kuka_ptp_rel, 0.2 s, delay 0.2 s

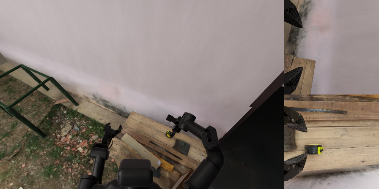R joints -116 -44 135 -84 -68 37 38, 534 -297 122, 11 20 -97, 89 -46 0, 58. L joints -2 10 2 -119 8 42 -5, 594 237 154, 95 -11 -28, -12 -99 -1, 95. Camera -63 -33 1232, 70 2 -71, 5 -100 2

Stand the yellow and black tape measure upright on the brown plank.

R: PTP_REL {A1 0.96, A2 0.21, A3 -0.22, A4 1.38, A5 -0.14, A6 -0.94, A7 0.12}
R: GRIP(59.5)
